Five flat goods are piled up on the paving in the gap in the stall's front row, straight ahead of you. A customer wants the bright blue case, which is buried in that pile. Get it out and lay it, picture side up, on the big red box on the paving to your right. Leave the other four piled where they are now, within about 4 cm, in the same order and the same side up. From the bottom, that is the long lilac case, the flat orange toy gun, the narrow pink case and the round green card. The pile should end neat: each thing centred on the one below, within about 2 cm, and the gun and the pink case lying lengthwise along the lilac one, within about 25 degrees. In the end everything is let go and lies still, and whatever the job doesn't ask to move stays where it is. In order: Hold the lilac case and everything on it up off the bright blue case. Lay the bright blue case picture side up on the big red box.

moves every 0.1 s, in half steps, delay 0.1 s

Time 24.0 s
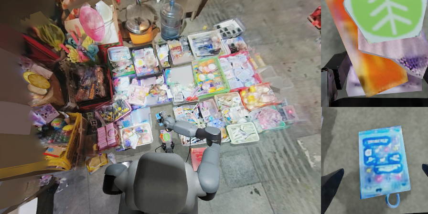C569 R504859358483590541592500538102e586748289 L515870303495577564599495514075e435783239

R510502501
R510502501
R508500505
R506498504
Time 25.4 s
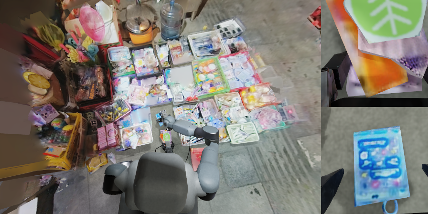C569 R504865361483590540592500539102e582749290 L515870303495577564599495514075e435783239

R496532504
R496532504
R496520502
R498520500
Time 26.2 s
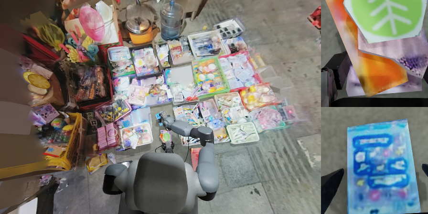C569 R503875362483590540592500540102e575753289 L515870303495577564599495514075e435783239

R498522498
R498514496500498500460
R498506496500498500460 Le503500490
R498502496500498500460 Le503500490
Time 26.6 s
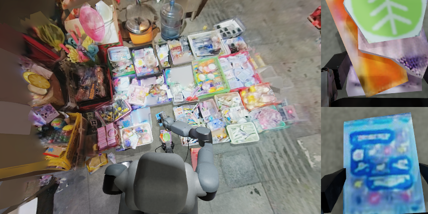C569 R503878362483590540592500540086e574754289 L515870303495576564599495514075e435783239

R498502498500500500460
R498502498500500500460
R498502498498500500460
R500490498
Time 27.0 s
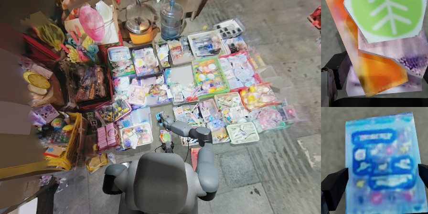C569 R503877362483590540592500540086e574753289 L515870303495577564599495514075e435783238

R500478498
R498474500
R496472502
R498470500
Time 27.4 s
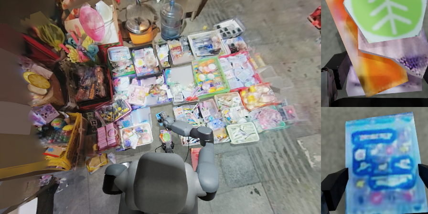C569 R504874362483590539592500540086e577752290 L515870303495577564599495514075e435783238

R500466502
R500466502
R498466502
R498472502
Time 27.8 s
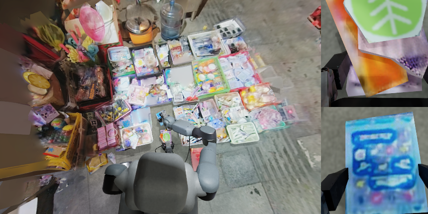C569 R505867362483590539592500540086e581749290 L515870303495577564599495514075e435783238

R502472500
R510472497
R512470499
R510470499
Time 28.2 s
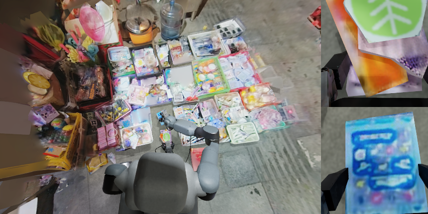C569 R507863361483590539592500540086e585747290 L515870303495577564599495514075e435783238

R508470497
R510470497
R510470497
R506474500
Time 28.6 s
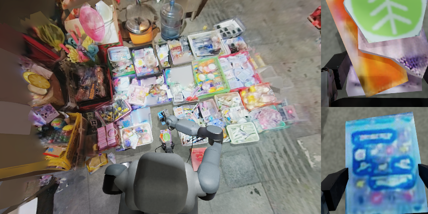C569 R509858360483590539592500540086e589745290 L515870303495577564599495514075e435783238

R510480495e517478507
R517482493502502500490e520476504
R526484494
R521486490
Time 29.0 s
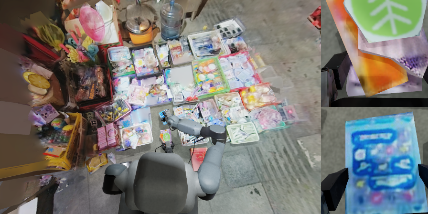C569 R513855359484590540592499539086e594741289 L515870303495577564599495514075e435783238

R521484492500502502490
R523484492
R521482492500502500490
R516484495
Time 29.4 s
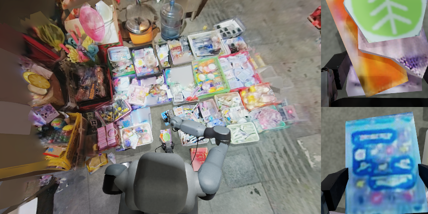C569 R518852357484590540593500538086e599739287 L515870303495577564599495514075e435783238

R516488495500502502490
R521490492
R525490492500504500490e520482494
R523490490e518484497
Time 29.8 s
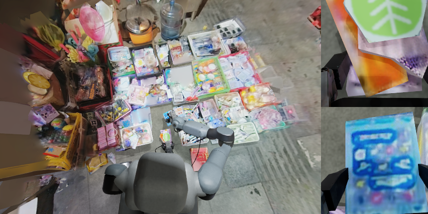C569 R523851355485590540593500536086e603737285 L515870303495577564599495514075e435783238

R523492490
R525494490500502500490
R523492490
R519492492502502500490
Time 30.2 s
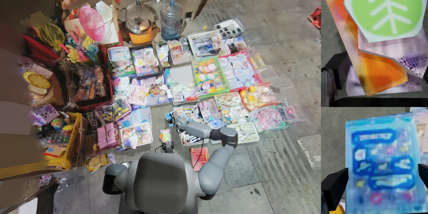C569 R528850353485590540594500535086e606735283 L515870303495577564599495514075e435783238

R519494490502502500490
R521496486500502502490
R525498482
R525496482500502500490
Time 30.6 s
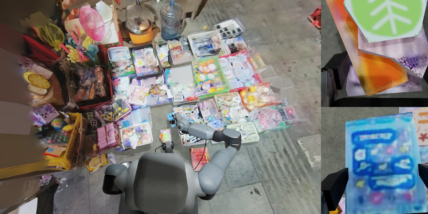C569 R533849351486590541594500533086e610733280 L515870303495577564599495514075e435783238

R521496482500504500490
R521496484
R523498482
R519498484500502500490
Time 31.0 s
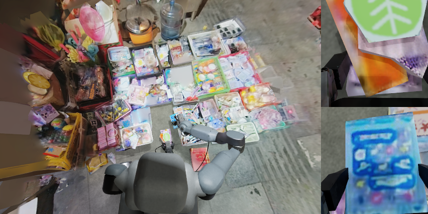C569 R538848348487590542595500531086e614732277 L515870303495577564599495514075e435783238

R519498482
R517498481
R522498480498502500490
R521498480498504500490
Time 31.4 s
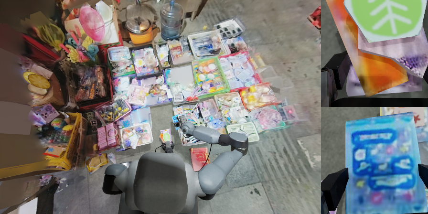C569 R543848344487590542596500530086e617730274 L515870303495577564599495514075e435783238

R521498480
R518498478e518502472
R520498478500502500490e518502470
R515498483
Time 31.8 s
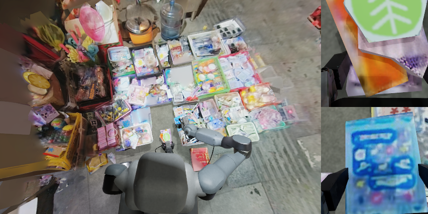C569 R548847340489590541596499527086e621729269 L515870303495577564599495514075e435783238

R515498483500502502490
R517496481
R518498476500504500490
R516500477
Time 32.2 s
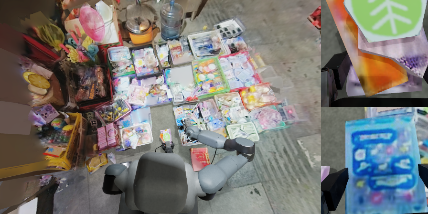C569 R552847337489590542597500525086e624728266 L515870303495577564599495514075e435783238

R516500475
R518500476500502500490
R516500477
R514500479
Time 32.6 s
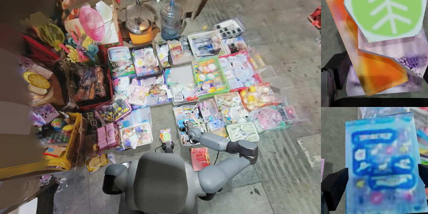C569 R556847332490590542597500524086e626726262 L515870303495577564599495514075e435783238

R514500479500502500490 L500500504
R514500477 L499500508
R514500473500502500490 L499500510e506500494
R516500473498504500490e512500471 L497500512e506500496
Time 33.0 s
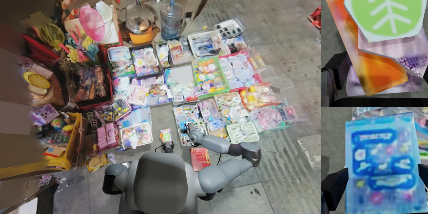C569 R559847328491590543597499522086e628725258 L515869304495576564599495513075e436783238

R514500475e512500471 L496502506500496500490
R516500477500502502490 L496502506
R514498477 L499502508
R512500477500502500490 L497502508
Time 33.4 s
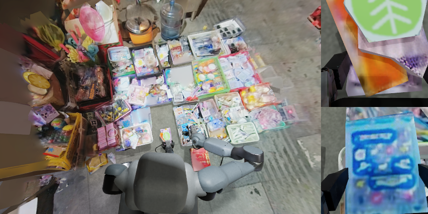C569 R563847324491590543598500521086e630724253 L515870305494576564599495515075e437783237

R510500477 L497500512
R512500475500502500490 L497502516500498502490
R514500473 L496502520
R512502471500504500490 L498500520500496500490
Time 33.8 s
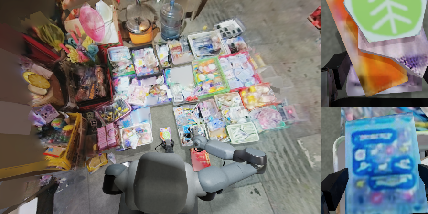C569 R565847319492590543598500519086e632723250 L515870308493576564599496516075e437783238

R514502471 L496500520
R512502471 L498500520
R514500473498502500490 L496502520500496500490
R510500475 L497500516
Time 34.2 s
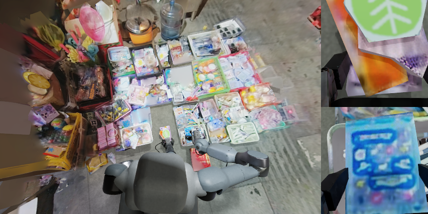C569 R569847314493590543599500517086e633721247 L514870311492577564598495518075e438783240

R508500475500502500490 L498500520
R508502473 L496502524500496502490
R510502469500502502490 L494500529
R512502471500504502490e506496473 L496500526500496500490
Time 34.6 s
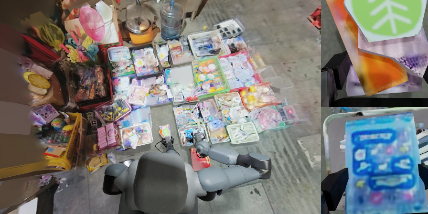C569 R571848308493590544599500515086e635719243 L514870316490576564598496520075e440783242

R512502469 L494502527
R510500473500502500490 L496502526500496500490e506498526
R510500473500502500490 L496500528e506496528
R508502475 L498498526502498502490
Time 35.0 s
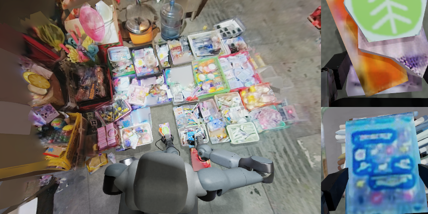C569 R574848304494590544599500513086e636718239 L514870320489577563597496522075e441783245

R508502473498502500490 L496500522
R508500473 L494502525500496500490
R510502471500504500490 L492500529
R510502469 L494500531
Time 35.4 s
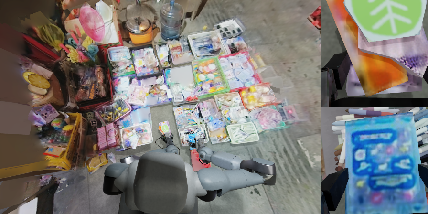C569 R576848299495590544599500511086e636716237 L513870324488576563597496524075e442782248

R508502469 L494500529
R510502469498502500490 L494500529500496500490
R510502471 L494500529e504494530
R508500473500502500490 L496500524e501494532
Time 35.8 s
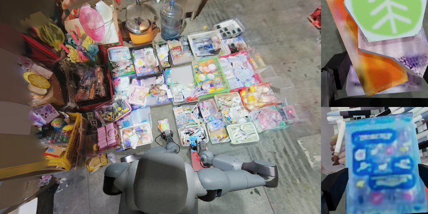C569 R578848293496590544600500510086e637714235 L513871330487577563597495525075e443782251

R508502473 L492498527
R508502471500502500490 L490502525
R510502471 L488502527
R510502469498502500490 L488500529
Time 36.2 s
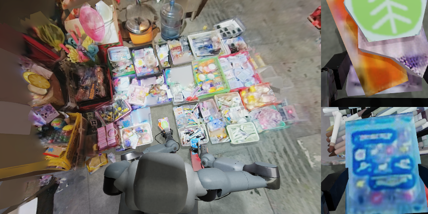C569 R581849287497590544600499508086e638713233 L512871334487577563597495525075e443781255

R510504469498504500490 L488500529
R508504471 L490502529e500492528
R510502471e502494480 L490502529e501490532
R508502473500502502490e503494482 L490498529
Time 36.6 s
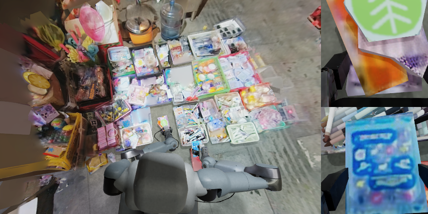C569 R583849282497590544600500506086e638711231 L511871339487577563597495525075e443780259

R508504475 L490500525
R508508475 L490502523
R514510471 L488502527
R512510471 L490502527
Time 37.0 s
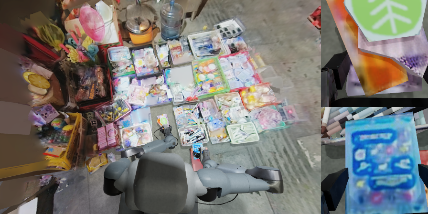C569 R584851277497590544600501506086e638711229 L509871344487577563597495525075e443779262

R512510471 L490502527e502490528
R512510471 L492502525e502490530
R514510471 L492498529
R510508475 L490502523
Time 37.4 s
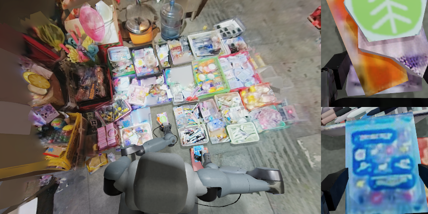C569 R586852272497590544600500506086e638710228 L508872348487577563597495525075e443777265

R508512479 L491504519
R507514483 L493506517
R505516486 L495506514
R501514488 L495506512e504492520
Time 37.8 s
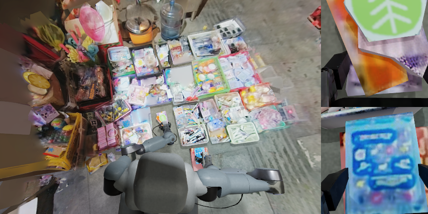C569 R588855269497590544600500505086e638711228 L508873350487577563597495525075e444777267

R501514488 L495504512e502490522
R501512490 L495500514
R501510490 L491504511
R501510492 L493504509
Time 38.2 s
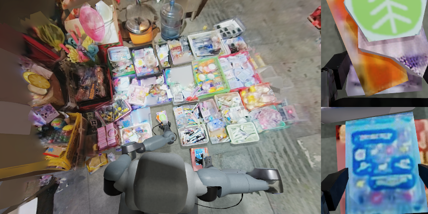C569 R589857267498590544600500505086e638712228 L507874352487577563597495525075e444776269

R499508492 L495502510
R499508492 L497502510
R499508492 L497502508
R498506494 L496502506e501492518
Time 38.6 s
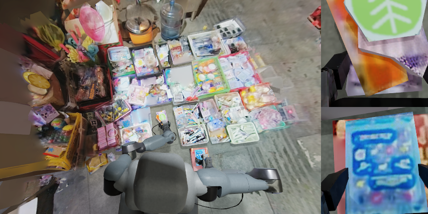C569 R590858266497590544600500505086e638713228 L507875353487577563597496525075e445776270

R498506496 L496502506e503492518
R498508496 L497502508
R500510494 L492506505
R500510494 L496506502
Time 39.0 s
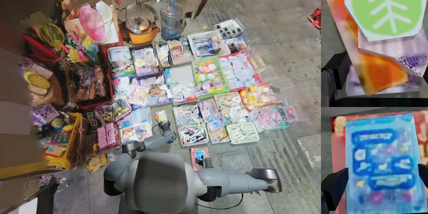C569 R590860265497590544600500505086e637714229 L507875353487577563597496525075e445775271

R498510494 L498506502
R498510494 L498506502
R498508496 L496506502
R500506498 L496504500e505494512
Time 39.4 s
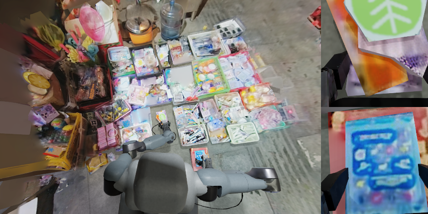C569 R590861264498590544600500506086e637715229 L507876354487576563597495525075e446775272

L496504500e503494512
L496502502
L494500502
L494500502
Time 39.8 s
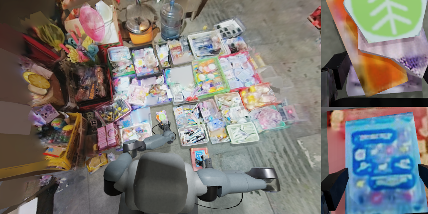C569 R590862264497590544600500506086e637716229 L507877354487577563597495525075e446774273

L496500502
L496500502
L496500502
hold
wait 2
